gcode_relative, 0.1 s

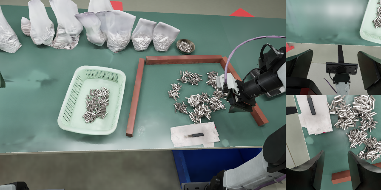R 285 -385 155, 3 42 -91, 100 -8 -1, 45. L 271 356 317, 46 2 -89, 1 -100 -1, 87. Camera 2 3 736, 48 -10 -87, -5 -99 9

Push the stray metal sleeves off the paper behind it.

T1 G91 G1 X-1.9 Y4.2 Z-6.9 A-1.9 B0.0 C0.6 S36.8
